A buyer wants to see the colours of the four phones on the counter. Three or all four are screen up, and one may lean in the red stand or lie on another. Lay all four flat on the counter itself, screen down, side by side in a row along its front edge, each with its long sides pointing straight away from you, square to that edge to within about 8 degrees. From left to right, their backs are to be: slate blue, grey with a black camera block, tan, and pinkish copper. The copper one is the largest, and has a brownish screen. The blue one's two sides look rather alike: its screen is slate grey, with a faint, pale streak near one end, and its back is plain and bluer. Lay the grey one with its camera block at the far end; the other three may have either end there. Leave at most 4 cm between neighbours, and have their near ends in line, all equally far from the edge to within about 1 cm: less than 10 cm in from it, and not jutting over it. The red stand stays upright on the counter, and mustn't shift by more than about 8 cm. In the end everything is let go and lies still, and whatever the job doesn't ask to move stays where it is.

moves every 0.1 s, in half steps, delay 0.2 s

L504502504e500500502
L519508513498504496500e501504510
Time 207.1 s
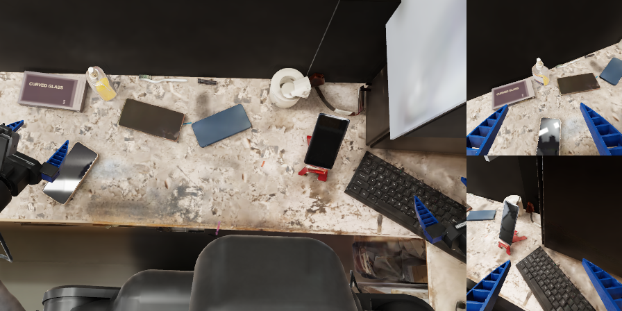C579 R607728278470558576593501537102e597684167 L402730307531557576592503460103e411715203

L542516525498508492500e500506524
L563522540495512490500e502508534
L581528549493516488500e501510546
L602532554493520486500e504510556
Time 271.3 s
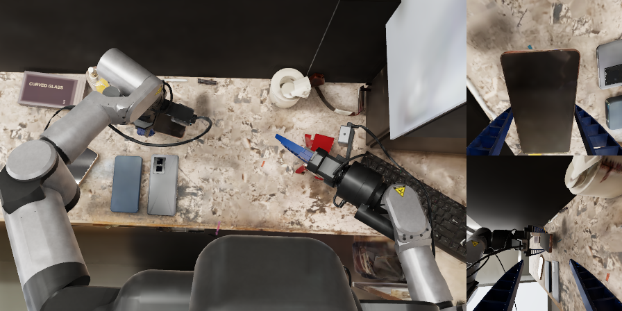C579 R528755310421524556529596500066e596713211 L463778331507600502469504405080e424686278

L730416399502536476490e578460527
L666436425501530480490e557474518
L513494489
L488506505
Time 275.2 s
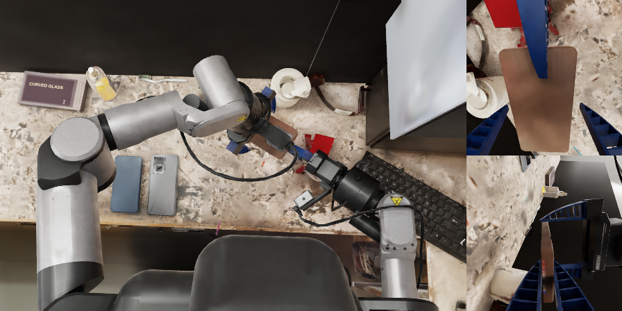C579 R528755309421524556472404502014e581719204 L518759317530595501447517417101e441678285

L500504496
L500504498
hold
hold
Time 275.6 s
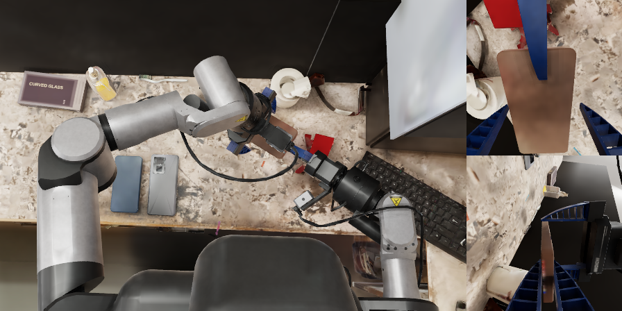C579 R528755310421524557471404499014e582719204 L518760317530595501446517417102e441679285

hold
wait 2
L502498502500500500460
L504498504500500500460
L506498506500500500472
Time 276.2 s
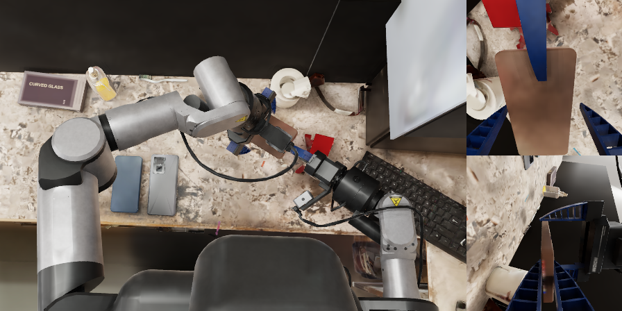C579 R528755310421524557471404499014e582719204 L518760317530595501446517417095e442679285

L504498502500500500480
L502496500500500500480
L502496500500498500480
hold
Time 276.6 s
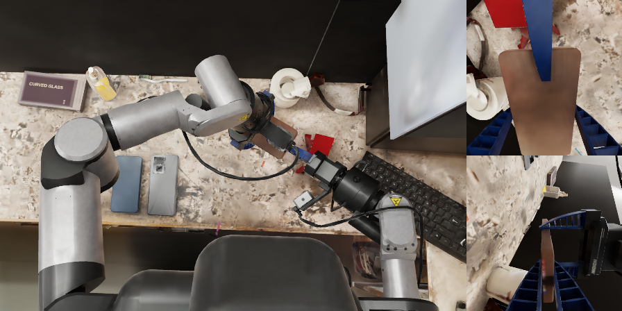C579 R528755309421524557471404499014e582719204 L518760318530595501446517418080e443679285

R500500500500500500540
R500500500500500500540
R500502500498500500540
R502502500498500500522e510496503
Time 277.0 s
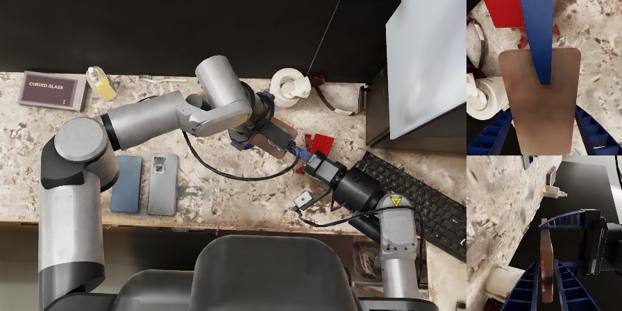C579 R528755310421523557471404499032e582719204 L518760318530596501447517417080e443679285

R502502500500498498508
R500504498
hold
hold
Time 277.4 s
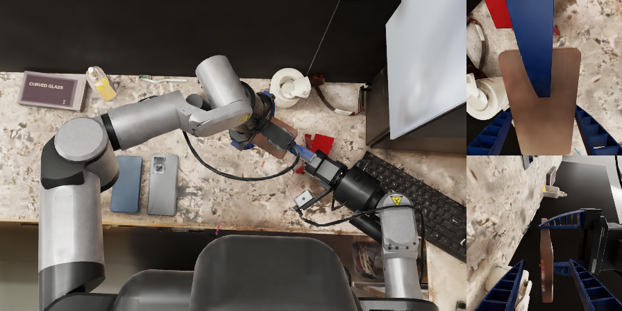C579 R528755310421524556471404499063e583719204 L519760318530596501447517417080e443679285

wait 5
L481506517e494502498
L439520548e480508495
L400532570e467514492
L409530556e473514492
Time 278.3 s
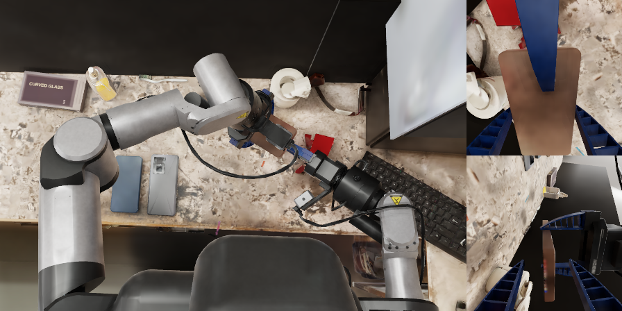C579 R528755310421524556471404499063e584719205 L516760320530595501445518418080e442679285

L457516523e490508497
L492506501
hold
hold
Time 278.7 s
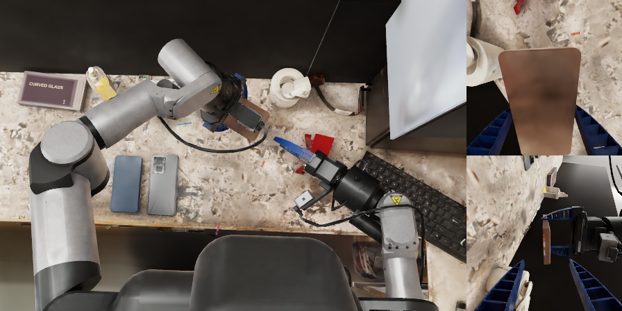C579 R528755310421524556470404499063e584719205 L503765329530596501447518417080e437681284

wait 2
L502516476500514506490e506506498
L505548424503548520490e512520495
L507578363506584532490e521538489
L509586331510606533490e523550483
L512570335512610527490e523552479
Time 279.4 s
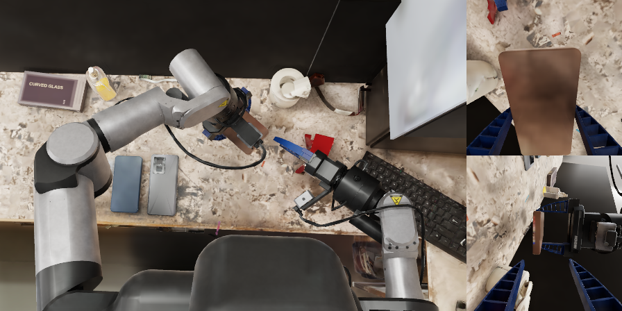C579 R528755310421524556470404499063e584719205 L503771320520598498427513433080e439683283

L513548363509594517490e521544479
L510524411506558508490e513528485
L504510464502522504490e504510494
L500504494
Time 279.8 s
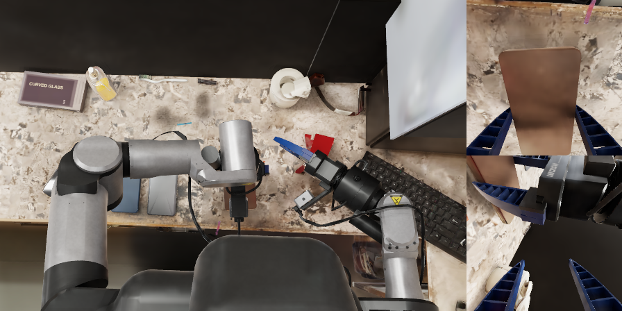C579 R528755310421524556470404499063e584719205 L505783290501600499400501498080e443692280

hold
hold
hold
L498512500
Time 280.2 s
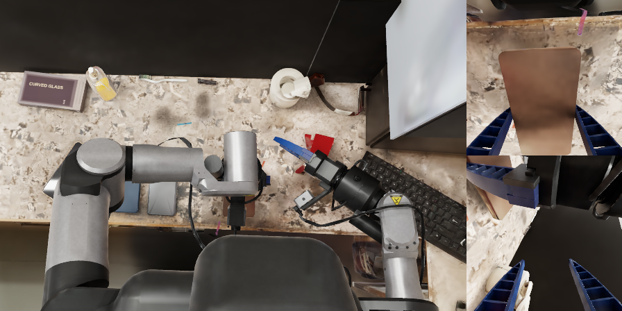C579 R528755310421524556470404499063e584719205 L506784287500600500400500503080e444693279

L500524500
L500528500
L500522498e508494503
L498518498e506490506
L498508502502502500514
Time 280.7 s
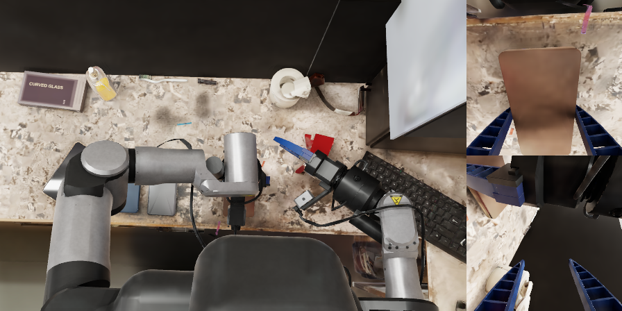C579 R528755310421524556470404499063e584719205 L506788287500600499400500503080e445695278

L500502504502500500513
L500498502500500500509
hold
L500488502
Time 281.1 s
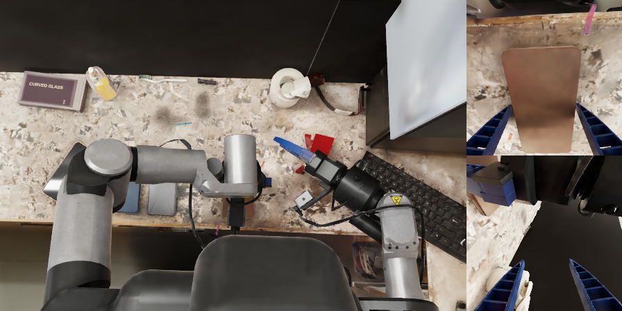C579 R528755310421524556471404499063e584719205 L506790287500600500400500504091e446693279

L500476502
L500470502
L498482502e499476512
L498482502502500500511e501472514
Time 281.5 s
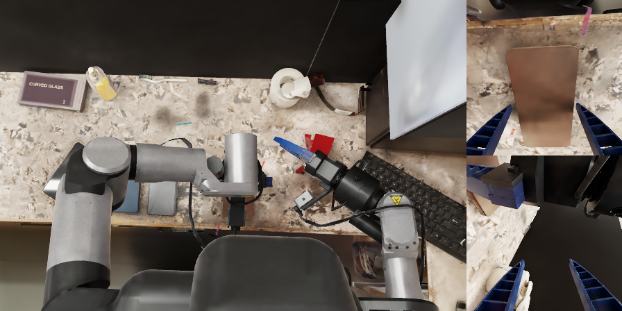C579 R528755310421524556471404499063e584719205 L506787287500600500400500504091e446692280

L496476502502500502511
L498472502500500500506
L498470502
L498482502
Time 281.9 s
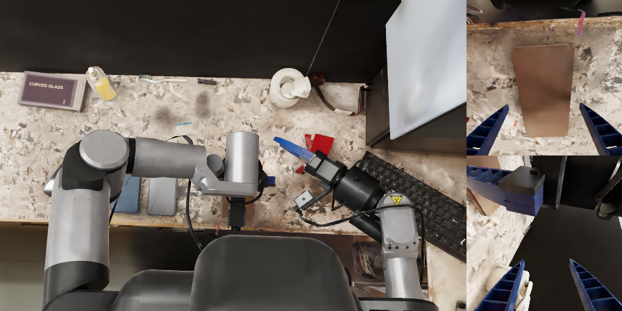C579 R528755310421524556471404499063e584719205 L506782287500600500400500504101e445688282

L498494502e502486506
Le504488506
L496500502
hold
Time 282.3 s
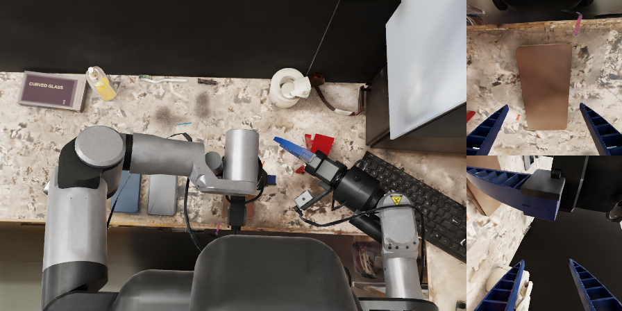C579 R528755310421524556471404499063e584719205 L506779287501600500400501504102e445685283

hold
L498500500498496500500e498502500
L494500502496484496500e486508497
L486502507494466494500e467516490
L477502509489450491500e453524485
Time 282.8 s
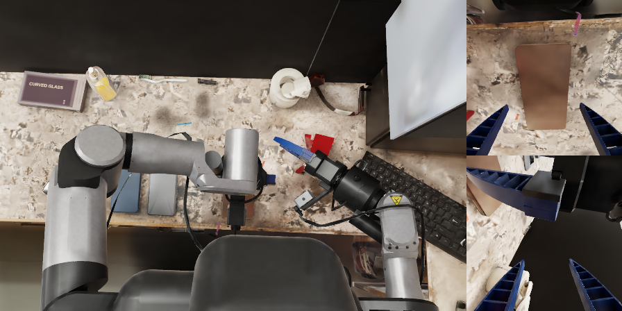C579 R528755310421524556471404499063e584719205 L505779288501600499400501501102e443685283

L467502516485436489500e438528476
L449504523483424489500e428530468
L430506526481414491500e419530459
L408510530482408495500e413528449
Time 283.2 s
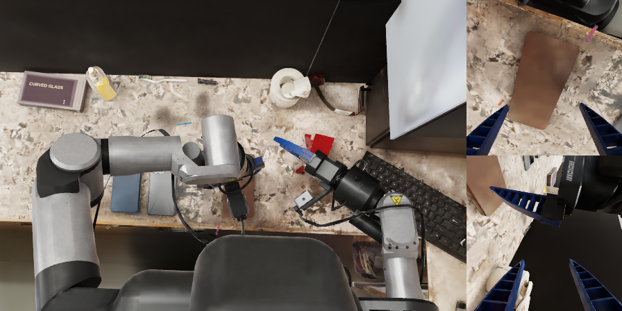C579 R528755310421524556471404499063e584719205 L500779291509599493408506461102e433689279

L386512531482402497500e410524440
L362512529482398501500e407516430
L341510522482398505500e409506424
L327506515487400509500e415496421
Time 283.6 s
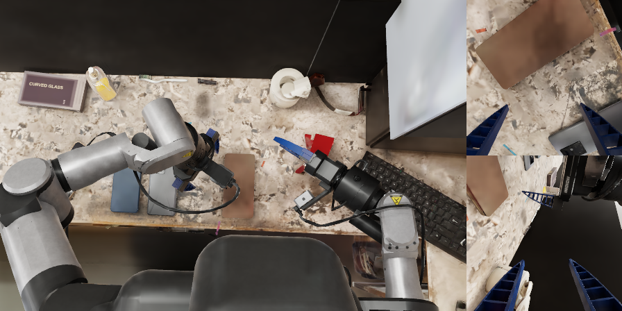C579 R528755310421524556471404499063e584719205 L479781298519598491455500411102e415694268

L314502506489404513500e421486419
L313494496491410515500e429476422
L317486487493416516500e437468428
L328478481495424516500e448462433
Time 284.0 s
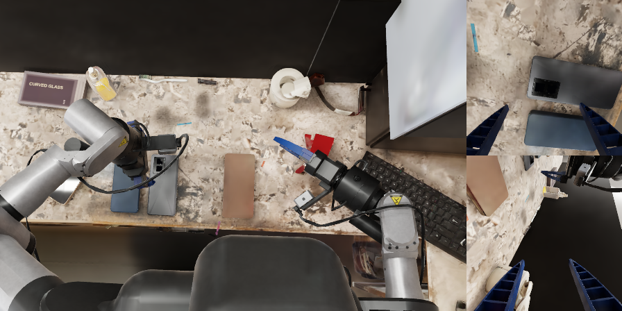C579 R528755310421524556471404499063e584719205 L443781301517598495527491404102e398692252

L346472478497434516500e456462443
L368470478499446516500e467464452
L395470481501458514500e476468463
L425476485501470510500e482474473
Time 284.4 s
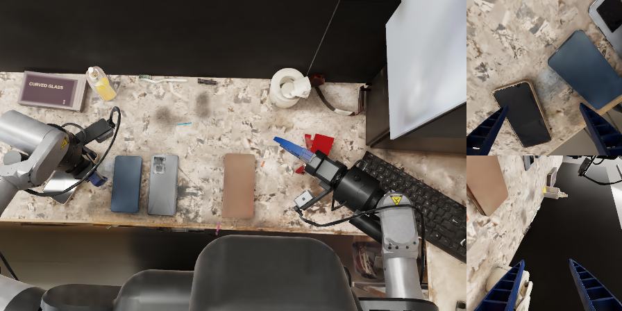C579 R528755310421524556471404499063e584719205 L409776298506600499573495431102e388685240

L457486491500482506500e491484485
L484496495500492502500e496494494
L496500496
hold
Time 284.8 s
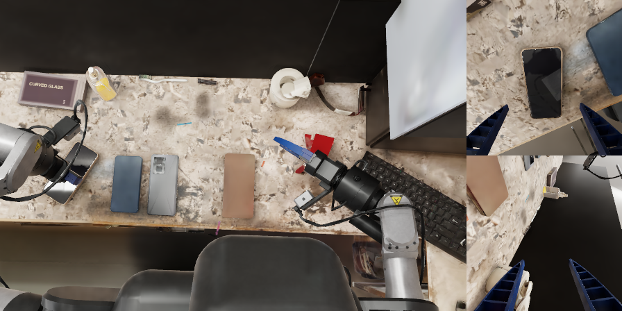C579 R528755310421524556471404499063e584719205 L396772295500600500584500446102e384681235

hold
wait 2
L502512500
L502524502
L502530500
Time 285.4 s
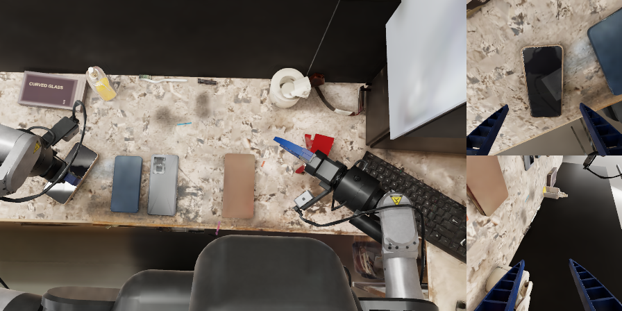C579 R528755310421524556471404499063e584719205 L395772295500600500585500447102e384681235

L502528502
L502526500e503502512
L504524500e503498512
L500520500
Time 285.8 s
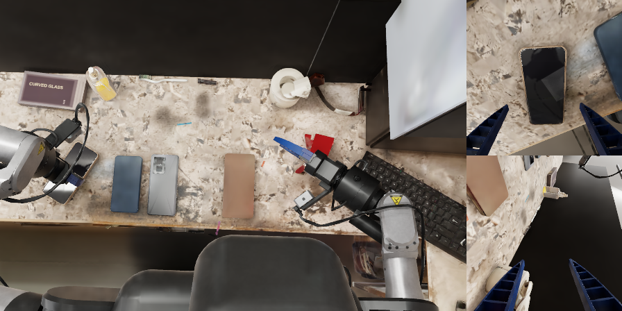C579 R528755310421524556471404499063e584719205 L395778295500600500585500447102e385684235

L500518502
L502518502
L502516502
L502514502
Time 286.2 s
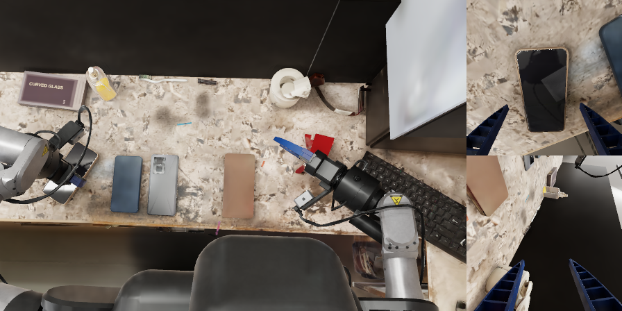C579 R528755310421524556471404499063e584719205 L395782295500600500585500447102e386684237

L502514502
L502512500
L504512500500498500500
L504512500
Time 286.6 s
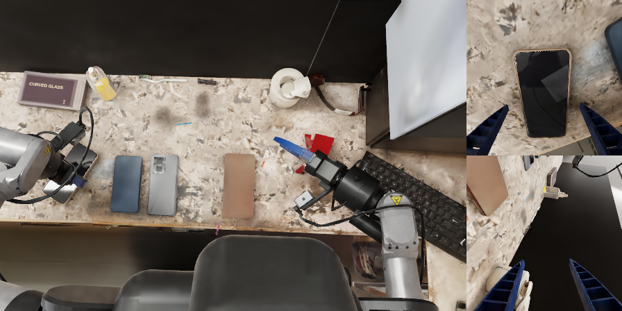C579 R528755310421524556471404499063e584719205 L395784295500600500585500447102e387686237

L504512500
L502510502
L502510502
L502510502
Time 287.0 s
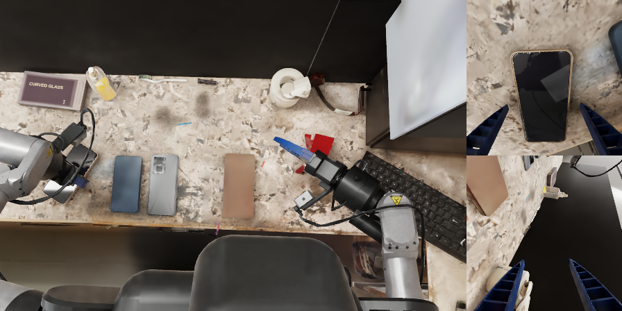C579 R528755310421524556471404499063e584719205 L395786295500600500586500448102e388687237

L502512502
L502512502
L504510502
L504508502
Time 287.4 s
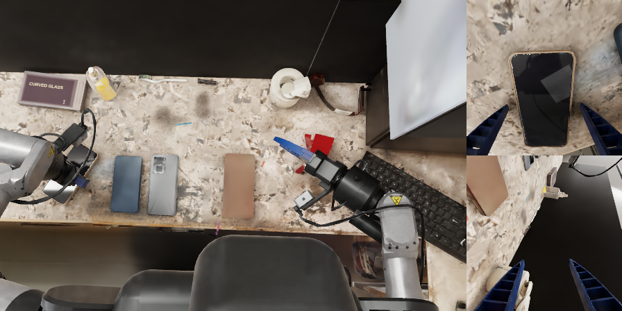C579 R528755310421524556471404499063e584719205 L395788295500600500586500448102e388689238

L502506502
hold
hold
hold
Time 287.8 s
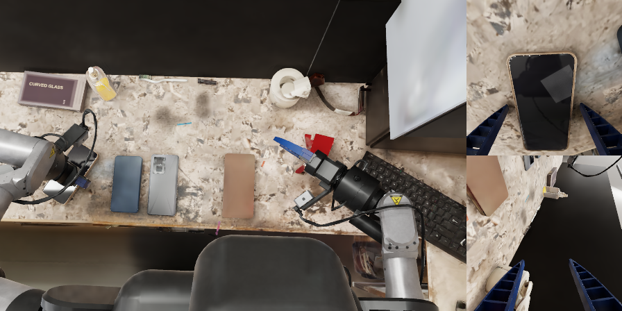C579 R528755310421524556471404499063e584719205 L395790295500600500586500448102e389689238

hold
hold
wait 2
L500500500500500500460
L502500500500500500460
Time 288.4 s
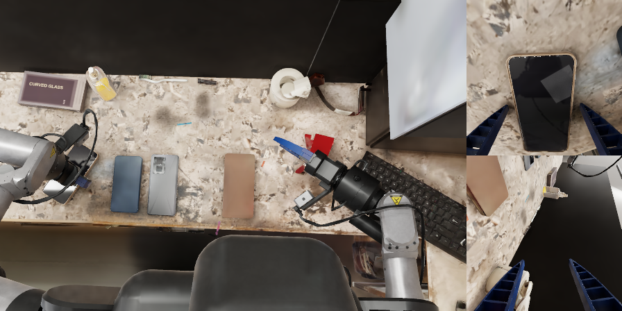C579 R528755310421524556471404499063e584719205 L395790295500600500586500448102e389690238

L502500500500500500468
L500500500500500500481
L500500500500500500481
L502500500500500500481
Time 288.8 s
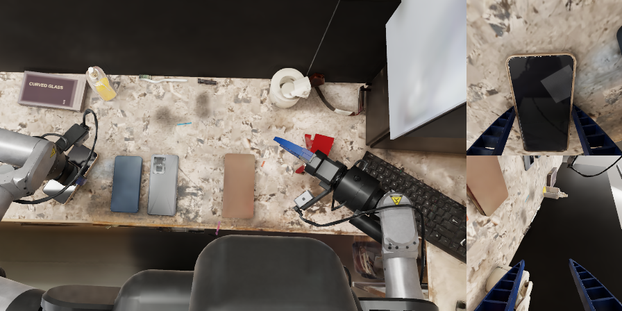C579 R528755310421524556471404499063e584719205 L395790296500600500585500448075e389690238

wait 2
L500496500
L500490500
L498480500
L494472500
L494474500
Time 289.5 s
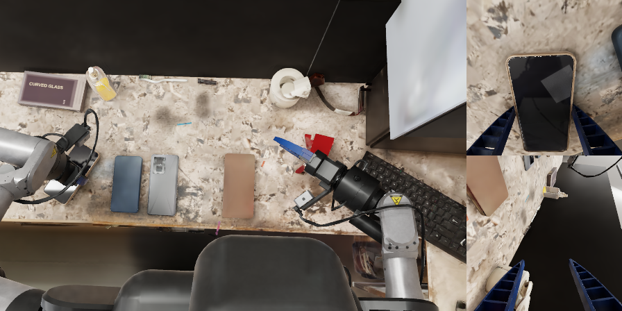C579 R528755310421524556471404499063e584719205 L396789295500600500585500448075e389689238

L496474500
L496472500
L496470500
L496468500
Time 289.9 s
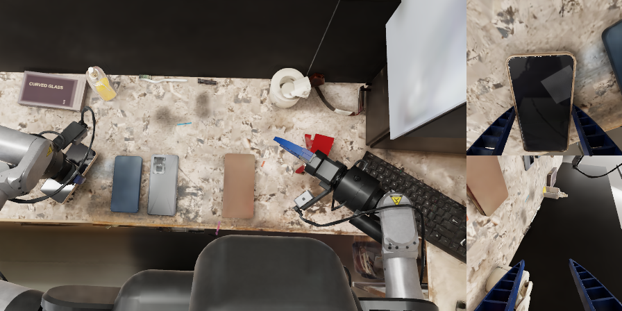C579 R528755310421524556471404499063e584719205 L396784296500600500585500448075e387686237

L496468500
L494468500
L494482500e492476504
L496494500e496484506
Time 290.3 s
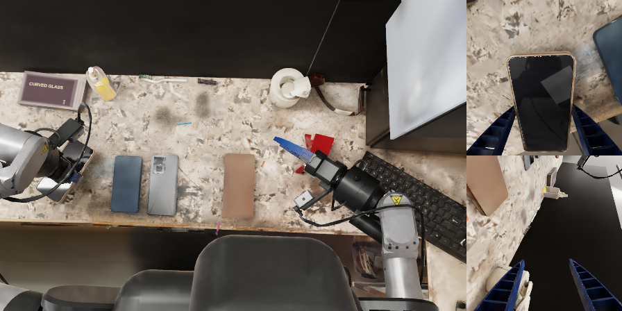C579 R528755310421524556471404499063e584719205 L396778296500600500585500448075e385682237

L496496500
L496496502
L498496502
L498498502
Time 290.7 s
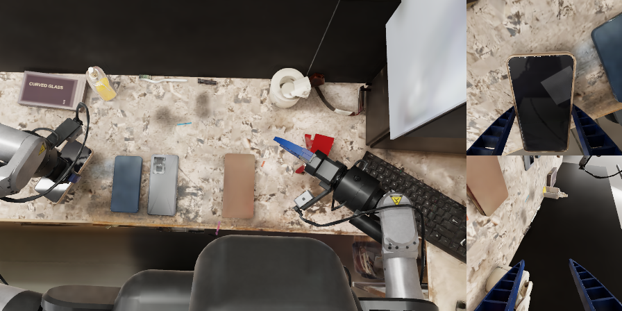C579 R528755310421524556471404499063e584719205 L396776295500600500585500448075e385680238

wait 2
L519500511502506498490e502504508
L576502533505526490490e514516525
L656500558509552479490e529530550
L723488570514572475490e545534573
L759468568520586475490e560528590
L770450549523596477490e570518598
